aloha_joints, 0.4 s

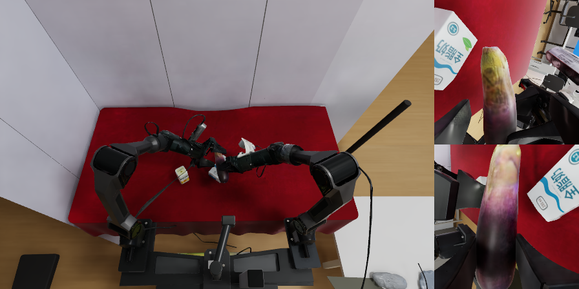R joints 23 93 -37 84 45 -51, 217 -32 155, 3 81 -58, 15 -58 -80, 37. L joints -24 105 -53 -80 52 23, 262 -6 163, -5 -84 -53, 22 -53 82, 83. Camera -186 2 1013, 51 -1 -86, -2 -100 0
[-0.427, 1.834, -0.932, -1.399, 0.903, 0.405, 0.83, 0.403, 1.617, -0.642, 1.470, 0.779, -0.898, 0.37]

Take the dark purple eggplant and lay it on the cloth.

[-0.468, 1.872, -0.915, -1.464, 0.847, 0.447, 0.82, 0.403, 1.617, -0.642, 1.470, 0.779, -0.898, 0.00]
